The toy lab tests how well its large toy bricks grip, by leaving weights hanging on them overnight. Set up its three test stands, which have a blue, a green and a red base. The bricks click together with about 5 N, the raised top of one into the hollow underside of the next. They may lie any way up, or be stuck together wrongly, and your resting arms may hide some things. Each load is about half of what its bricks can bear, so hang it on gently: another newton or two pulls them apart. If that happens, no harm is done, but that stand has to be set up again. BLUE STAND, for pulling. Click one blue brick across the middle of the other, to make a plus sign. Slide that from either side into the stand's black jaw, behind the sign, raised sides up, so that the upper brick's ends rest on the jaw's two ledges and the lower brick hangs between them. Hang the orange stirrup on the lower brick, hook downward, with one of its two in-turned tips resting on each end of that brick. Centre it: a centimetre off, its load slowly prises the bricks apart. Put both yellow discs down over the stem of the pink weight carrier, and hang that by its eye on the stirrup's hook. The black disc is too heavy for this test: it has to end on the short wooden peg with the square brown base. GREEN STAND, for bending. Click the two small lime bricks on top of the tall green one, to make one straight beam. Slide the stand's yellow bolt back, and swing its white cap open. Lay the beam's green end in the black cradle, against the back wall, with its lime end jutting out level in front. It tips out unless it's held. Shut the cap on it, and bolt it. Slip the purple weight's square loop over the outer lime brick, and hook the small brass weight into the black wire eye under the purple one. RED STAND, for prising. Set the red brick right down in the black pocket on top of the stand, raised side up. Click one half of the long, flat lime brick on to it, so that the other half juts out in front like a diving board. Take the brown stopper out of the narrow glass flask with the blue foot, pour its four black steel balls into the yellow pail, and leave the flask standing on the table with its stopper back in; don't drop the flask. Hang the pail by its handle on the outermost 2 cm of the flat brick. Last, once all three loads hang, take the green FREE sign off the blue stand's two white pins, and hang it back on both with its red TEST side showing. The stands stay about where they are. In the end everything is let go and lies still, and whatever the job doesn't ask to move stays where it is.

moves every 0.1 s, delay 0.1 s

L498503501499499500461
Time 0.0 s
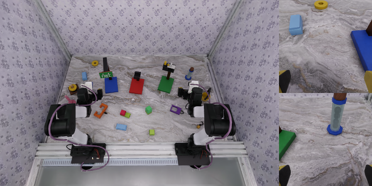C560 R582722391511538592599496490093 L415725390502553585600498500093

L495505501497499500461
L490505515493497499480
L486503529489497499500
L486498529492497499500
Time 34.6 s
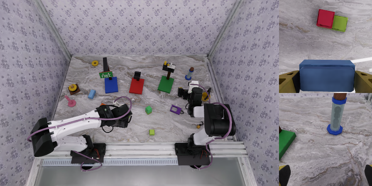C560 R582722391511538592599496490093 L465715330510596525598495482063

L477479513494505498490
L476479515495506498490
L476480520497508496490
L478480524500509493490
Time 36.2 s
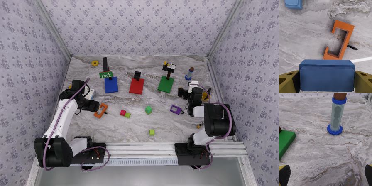C560 R582722391511538592599496490093 L421711350512597520598493480063

L484481530511510496490
L485482538512509497490
L485483545512508497490
L491486551511508499490
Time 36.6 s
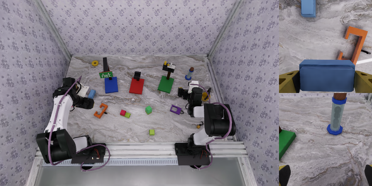C560 R582722391511538592599496490093 L413711357513597522597493476063

L496489554510507500490
L501492556509506500490
L502495557509504500490
L504492545509504500490
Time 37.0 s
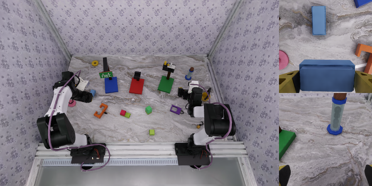C560 R582722391511538592599496490093 L410713370512597523596494472063

L503494545508501499490
L502495546508498498490
L503495544507498498490
L503499538507498498490
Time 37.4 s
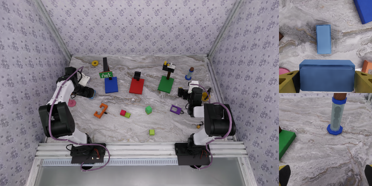C560 R582722391511538592599496490093 L410716378512596524596495472063

L502500533507499498490
L501500532507499499490
L502501526506499499490
L503498520506499498490
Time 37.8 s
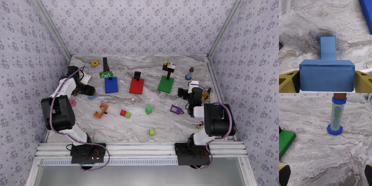C560 R582722391511538592599496490093 L409722384511596524596495473063

L505497516506500498490
L506499513504500498490
L506503509503500497490
L507506506502500497490
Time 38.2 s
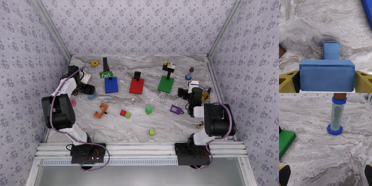C560 R582722391511538592599496490093 L409722386511596527596497474063

L508508504501500497490
L507505505501500497490
L507502506502500497490
L507500507502500497490
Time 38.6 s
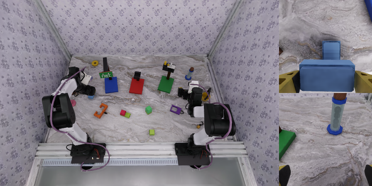C560 R582722391511538592599496490093 L409724385511596526596496474063

L507499506502500497490
L507499506502500497490
L507499506501501497490
L507499506501501497490
L507499506501501497490
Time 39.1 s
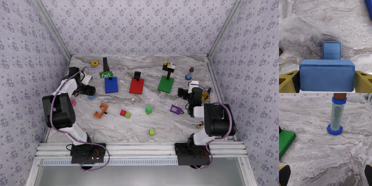C560 R582722391511538592599496490093 L409725386511596527596497474063

L507498506502501497490
L507497506502500497490
L507497506502501497490
L507497506502501497490
L507497506502501497490
L507497506502501497490
L507497506502501497490
L507497506502501497490
L506497505502500497490
L505497504
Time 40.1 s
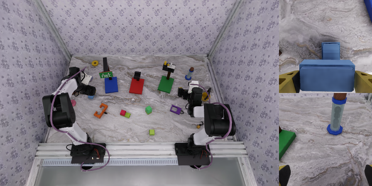C560 R582722391511538592599496490093 L409725386511596527596496473063

L503497504
L502498503
L502498503
L502498503
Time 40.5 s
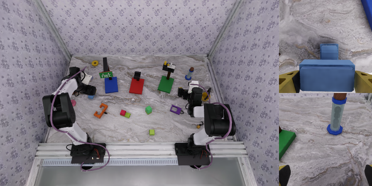C560 R582722391511538592599496490093 L410725386512595527596495474063

L502498502
L502498502
L502498502
L502498502
L502498502
L502498502
L501498502
L501498502
L500498502
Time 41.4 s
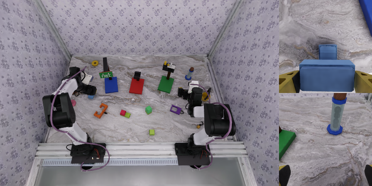C560 R582722391511538592599496490093 L410725387513595527596494474063

L500498502
L499498502
L499498502
L499498502
L499498502
L499498502
L499498502
L499498502
L499498502
L499498501
L500502501499500500490
L501506501
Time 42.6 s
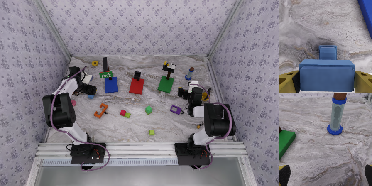C560 R582722391511538592599496490093 L411724387513595528596494474063

L501508501498500500490
L502509500
L502509500498500500490
L501509501
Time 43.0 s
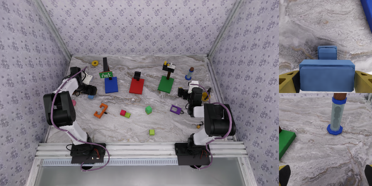C560 R582722391511538592599496490093 L411727387514596526596493473063

L500507500
L500504500
hold
hold
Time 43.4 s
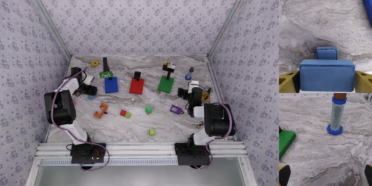C560 R582722391511538592599496490093 L411728388514596525596493473063

hold
L500501498
L500501498
L500501498
L500501498
L500501498
L500501498
L500501498
L499501498
L499501498
L499501498
L499501498
L499501498
L499501498
L499501498
L499501498
L499501498
L500501498
L499501498
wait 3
L499501499499499500490
L499503499
L500504499
L500505499498500500490
L499506499
L499506499
L499506499
L500506499
L500506499
L499506499
L499506499
L499506499
L500506499
L499506499
L499505499
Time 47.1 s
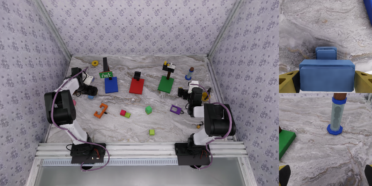C560 R582722391511538592599496490093 L411729387514596524596493474063

L499504500
L500504500
L500504500
L499503500
L499503500
L499503500
L500503500
L500503500
L499503500
hold
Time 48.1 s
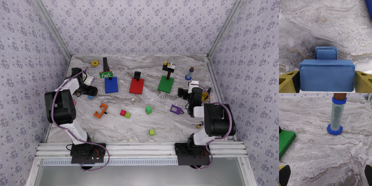C560 R582722391511538592599496490093 L411730387514596524596492474063

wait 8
L500501500
L500502500499500500490
L500503500
L500504500
L500510494495499500490
L500515488492499500490
L500514488493499500490
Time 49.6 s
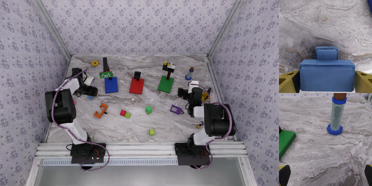C560 R582722391511538592599496490093 L411731387514596523596492474063

L501516483491499499490
L502520479489499499490
L502522476487499499490
L502522476487500499490
L502524475487499499490
L502525473486499499490
L502527470484499499490
L502529468483499499490
L503531465482499499490
L503531465482499499490
L502531465482499499490
L502531465482499499490
L502531465482499499490
L503531465482499499490
L503531465482499499490
L502531465482499499490
L502531465482499499490
L503531465482499499490
L502523474486500499490
L501516483491500499490
L500508491495500500490
L500501500500500500490
L500501499499500500526
L500502497498500500526
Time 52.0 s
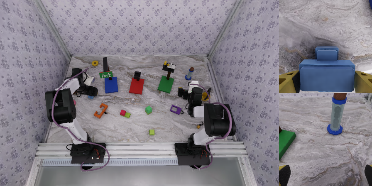C560 R582722391511538592599496490093 L411731387514596523596492474067

L500502497499500500517
L500499498
L500498498
L501498498
L501498498
L501498498
L500498498
L500498498
L500498498
L501498498
L501499498
L501498498
L500498498
L500499498
L500499498
L501499498
L501499498
L500498498
L500498498
L500499498
L501498498
L501499498
L501498498
L500498498
L500498498
L501499498
L501499498
L501498498
L500498498
L500498498
L500498499
L501493496
L501488493
L501479492
L502471491
L502463493
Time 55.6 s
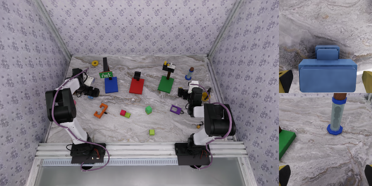C560 R582722391511538592599496490093 L411732386514597520596492474088

L501458496
L501458500502500500460
L501462500502500500460
L501476499499500500460
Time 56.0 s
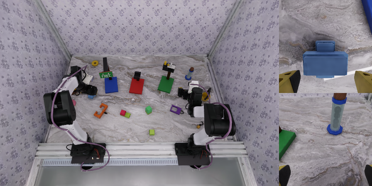C560 R582722391511538592599496490093 L411724386514597521596492474048

L500487497496500500460
L489489502499498503462
L478490507502496507483
L480493506502497506500
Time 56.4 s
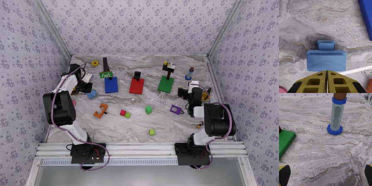C560 R582722391511538592599496490093 L410722386512597520597493475000

L485498500500498504500
L492501497498499502500
L493504497498501503500
L491506497498501503500
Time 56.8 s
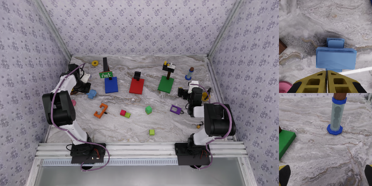C560 R582722391511538592599496490093 L407723385509598519597496477000

L496503500500502502500
L501500503501503500500
L504497505502503499500
L507496506502504498500
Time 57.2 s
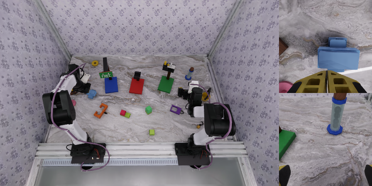C560 R582722391511538592599496490093 L406723385508598519597497477000

L508495507503504497500
L508498507503503497500
L508501507503503497500
L509504506502503497500
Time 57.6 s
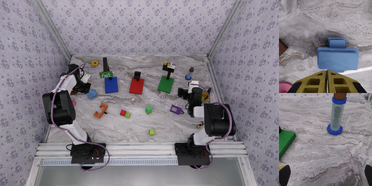C560 R582722391511538592599496490093 L407723386508598520597497476000

L509504505502503497500
L509504503501503497500
L508502502501503497500
L508501502501503497500
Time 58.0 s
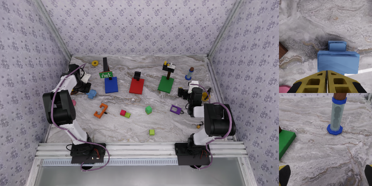C560 R582722391511538592599496490093 L407724387508597521597497476000

L508502501500502497500
L508502501500502497500
L507502501500502497500
L508501501500502497500
L508501501501502497500
L507501501501502497500
L508501501501502497500
L507500501500502497500
L507500501500502497500
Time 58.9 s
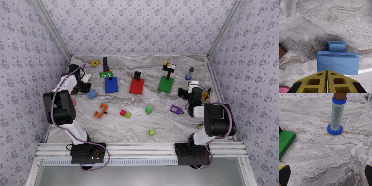C560 R582722391511538592599496490093 L407724387508597521597497475000

L507500501501502497500
L507500501501502497500
L507500501501502497500
L507500501500502497500
L507500501500502497500
L506500501500502498500
L506500501
L506500501
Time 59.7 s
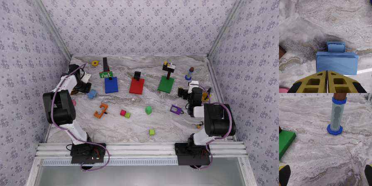C560 R582722391511538592599496490093 L408724387510597521597496475000

L505500501
L505500501
L505500501
L505500501
L505500501
L504500501
L504500501
L503499500
L502499500
L502499500
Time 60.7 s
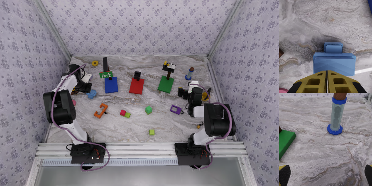C560 R582722391511538592599496490093 L408724387510597521597495474000

L503501501
L503502501501501498500
L504504501
L504506501500502498500
L504507500
L505507501500502498500
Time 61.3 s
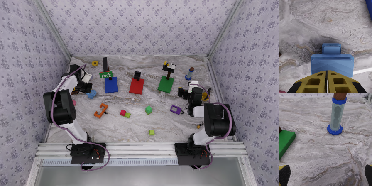C560 R582722391511538592599496490093 L409725387512597521596494474000

L505506501
L505506501501502498500
L504511495498501498500
L503515489494501498500
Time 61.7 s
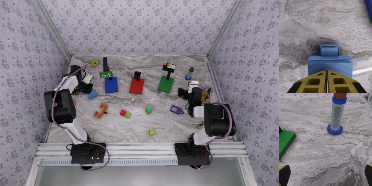C560 R582722391511538592599496490093 L410727387513597521596493473000

L503513489495501499500
L503517485492501499500
L503521481490501499500
L503523478489500499500
L503523478489500499500
L503525476487500499500
L503527473486500499500
L503529472485500499500
L503530470485500499500
L503532468484500499500
L503532468483500499500
L503532468483500499500
L503532468483500499500
L503532468484500499500
L503532468483500499500
L503532468483500499500
L503532468484500499500
L503532468484500499500
L503532468483500499500
L503528471485500499500
L502524474487500499500
L502520478488500499500
L502516481490500499500
L501512484492500499500
L501509487493500499500
L501505490495500500500
L501501494496500500500
L500497497498500500500
L500493500500500500500
L500494499
L500494499
L500494499
L500494499
L500494499
L500494499
L500494499
L500494499
L500494499
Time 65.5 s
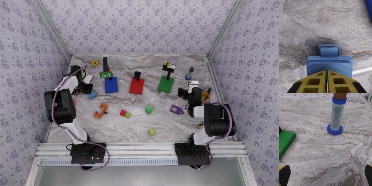C560 R582722391511538592599496490093 L410727387513597520596492473000

L500495501
L499495502
L499494502
L499495502
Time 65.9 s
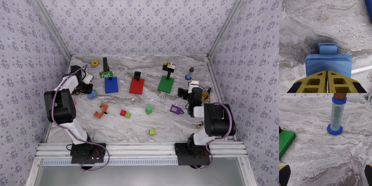C560 R582722391511538592599496490093 L410727387514597519596492473000

L499495502
L499495502
L499495502
L499495502
L499495502
L499495502
L500496502
L500497501
L500497500
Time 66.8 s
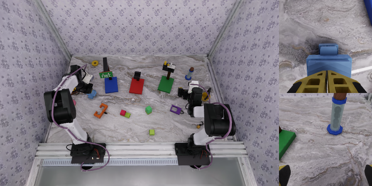C560 R582722391511538592599496490093 L410726387513597520596492473000

L500498500
L500498500
L500498500
L500487502502500500500
L499477503504500501500
L499467502504500501500
L500460499504500501500
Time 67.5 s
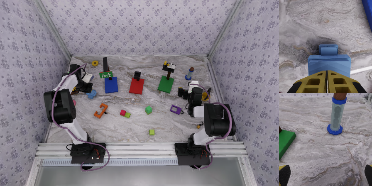C560 R582722391511538592599496490093 L410723388513597521596493473000

L495469497502498500540
L491482495501497500540
L492488490499497500538
L494486488500498499514
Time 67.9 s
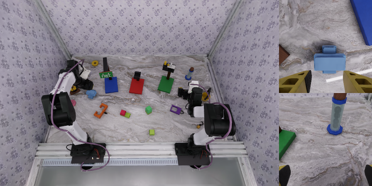C560 R582722391511538592599496490093 L410715388513596523596494473047

L496487480500498499507
L497490473500498498500
L497492469503499498500
L497496466505499497500
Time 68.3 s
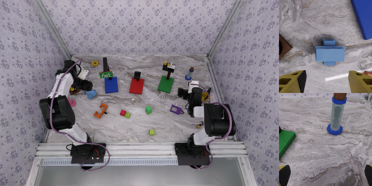C560 R582722391511538592599496490093 L409711383513596525597494475053

L498499461506499497500
L500499458507500497500
L502503461509500496500
L502507467510500496500
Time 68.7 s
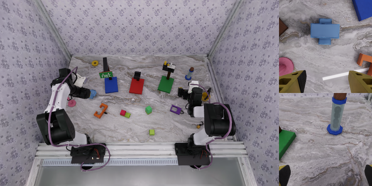C560 R582722391511538592599496490093 L408710368515594529597491477053

L502513478512500496500
L501517487513500496500
L499518498515500496500
L498516505516500497500
